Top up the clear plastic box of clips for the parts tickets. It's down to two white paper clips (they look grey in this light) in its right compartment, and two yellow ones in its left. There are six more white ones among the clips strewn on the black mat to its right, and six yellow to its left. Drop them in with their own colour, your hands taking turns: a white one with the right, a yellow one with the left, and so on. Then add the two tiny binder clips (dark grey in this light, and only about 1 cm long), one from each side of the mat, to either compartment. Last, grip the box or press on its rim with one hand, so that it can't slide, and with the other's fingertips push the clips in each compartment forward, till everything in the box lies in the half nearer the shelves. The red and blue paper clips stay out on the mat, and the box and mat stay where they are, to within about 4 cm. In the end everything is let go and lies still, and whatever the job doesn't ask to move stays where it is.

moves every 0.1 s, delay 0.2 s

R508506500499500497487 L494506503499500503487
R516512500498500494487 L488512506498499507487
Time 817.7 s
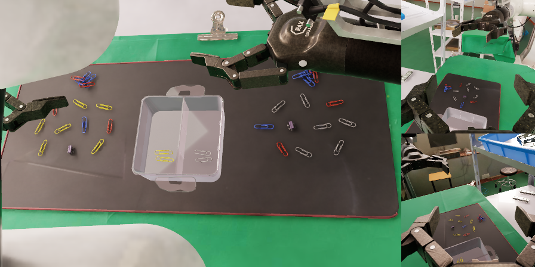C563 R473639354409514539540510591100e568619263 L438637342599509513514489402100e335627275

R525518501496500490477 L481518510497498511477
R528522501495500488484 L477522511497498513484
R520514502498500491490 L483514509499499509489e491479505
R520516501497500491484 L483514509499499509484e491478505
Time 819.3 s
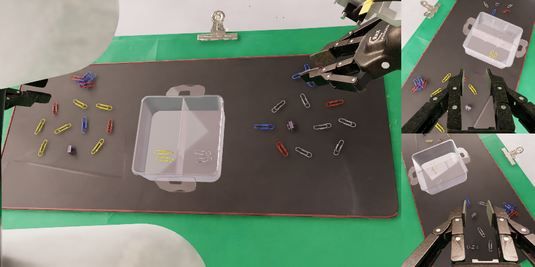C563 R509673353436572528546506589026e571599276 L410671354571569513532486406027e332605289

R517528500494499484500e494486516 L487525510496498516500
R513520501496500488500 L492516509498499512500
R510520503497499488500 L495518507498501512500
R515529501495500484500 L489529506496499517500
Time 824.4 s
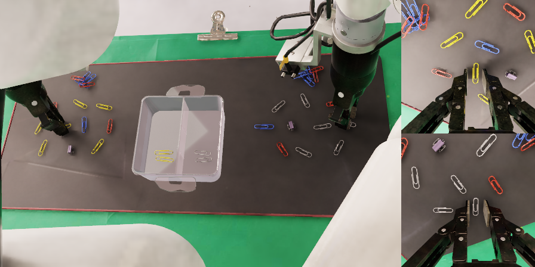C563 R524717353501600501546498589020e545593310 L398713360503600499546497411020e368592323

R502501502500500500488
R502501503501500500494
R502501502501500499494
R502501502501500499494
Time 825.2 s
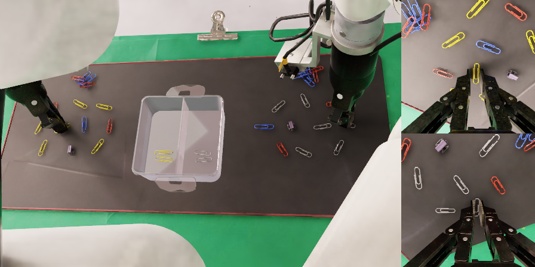C563 R523717353501600501546498589007e545594310 L397713361503600499546498411010e368592323

R502501502 L501501499500500500494
R502501502 L501501499499500500494
R502501502
R502501502
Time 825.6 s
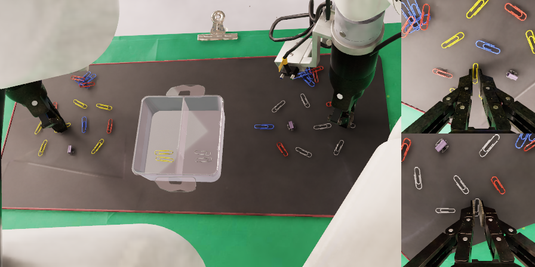C563 R523717353501600501546498589007e545594310 L398713361503600499546498411007e368592323

R502501501
R502501502
R502501502
R502501502
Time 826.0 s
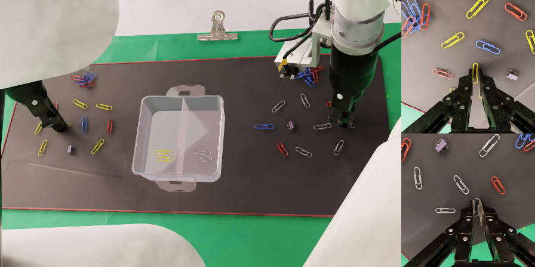C563 R523717353501600501546498589007e545593310 L398713361503600498546497411007e368592323

R502501502
R502501502
R502501501
R502501502
R501494502
R500488502
R491479501500501502493
R482474499500501503493
R472478501500500504493
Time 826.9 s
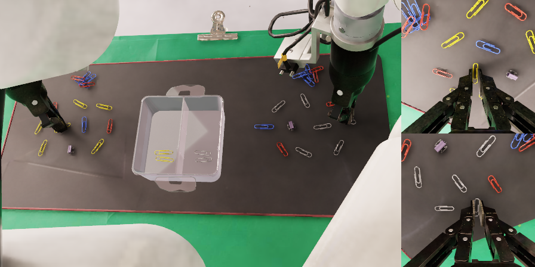C563 R523714353501600502546498589007e545592310 L398713361503600498546497411007e368592323

R466486501500500504493
R463490500500500504493
R463489500500499504493 L500500499
R463490500500499504493 L500498499
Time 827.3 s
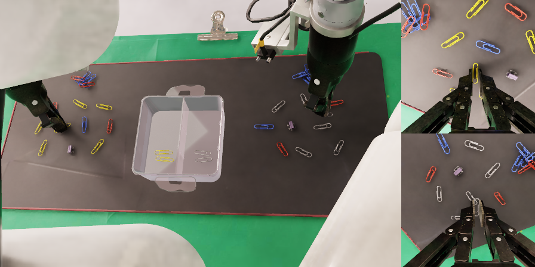C563 R512707354496600502548500588007e543588311 L398713361503600498546497411007e368592323

R463490500500500504493 L501497499500501499494
R474493499e490491505 L501497499
R474493500500499503493e490491505 L500494501501501500494
R470493501500500503493 L502491501501502500494
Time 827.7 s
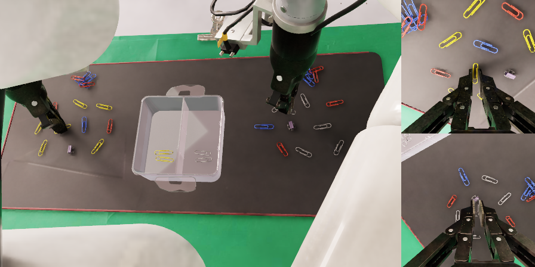C563 R498703354491600502548503588007e539587314 L398713360503600498545497411007e368592323

R462491501500500504493 L501490502500502499494
R473493501 L500493502
R474496502501500503493 L503491502500501499494
R469497502500500504493 L507489501
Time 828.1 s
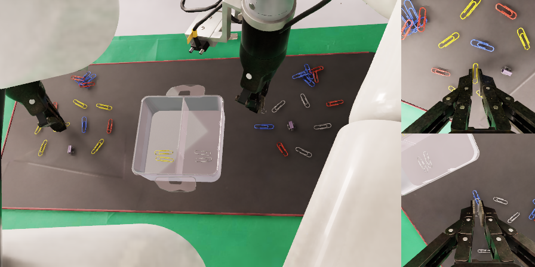C563 R486700355487599502547505588007e534585316 L398710360504600498543497410007e368591323

R461496501500499504493 L508487502501502499494
R473497500 L507491501e501489500
R474504500500500503493 L509491501500502498494e502489501
R470510501500501504493 L512490502500502498494
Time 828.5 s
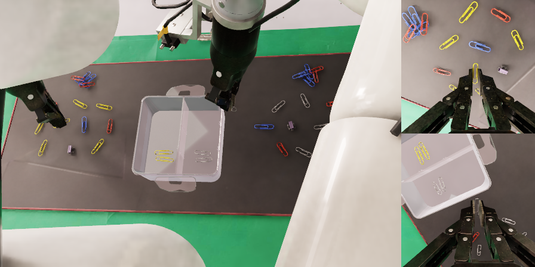C563 R474699355483598502547506588007e529585318 L400707360504600498541496409007e368589323

R472511500500500503493 L513490503
R483517500 L516492501501503498494
R492524501500500501493 L520492501501503497494
R497521498 L523492500500503497494
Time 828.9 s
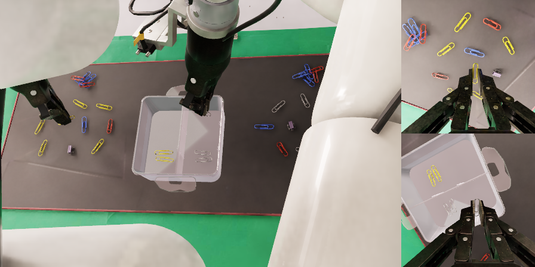C563 R464703356479598503548508588007e525589320 L404704360506600498538495408007e369586323

R500513499 L523491501500504497494
R499505501501500500514 L523491501501504497494
R500503500500500500513 L522492501501503497494
R500494500500500500511 L522492500501504497494
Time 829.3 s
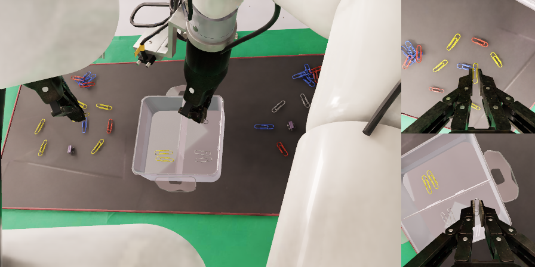C563 R463709356478597503548508587008e523593320 L412701359510599497534494406007e372585324

R501487500 L523492501501504497494
R506476498500501499500 L523492501500504497494
R513470496499501498500 L523492501500504496494
R524478493499500496500 L520494500501503497494
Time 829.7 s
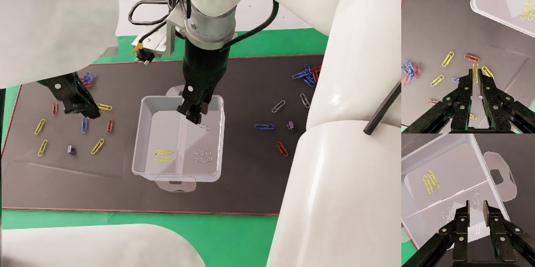C563 R463707356478598503548508587019e524591320 L420699359514599497529493405007e374584325

R533490490500500495500 L517495501501502498494
R538496487499501494500 L516496501501502498494
R539500488499501494500 L516496501501502498494
R537504489499501495500 L516496500500503498494
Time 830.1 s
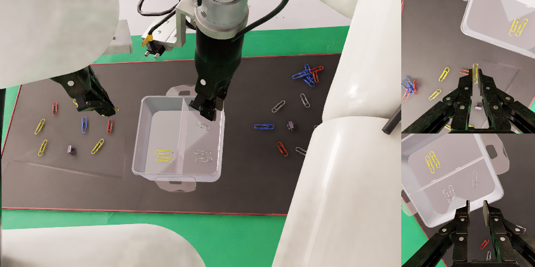C563 R472700352483599502549507587019e529585319 L427697359517599497525493404007e376584325

R538507488499500494500 L517496501500503497494
R524504492500500496500 L511498501
R523506492500500497500 L511499500
R529509491500501496500 L514499500501502498494e505497501
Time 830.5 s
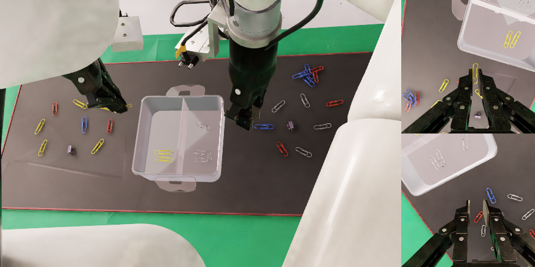C563 R486701348491600501551504586019e535584316 L432696359519598497522492403007e378584326

R536512489499501494500 L517499500501503498494
R522508492499500497500 L510498500
R520508493499500497500 L512498501500502498494
R521510492499501497500 L514499501501502498494
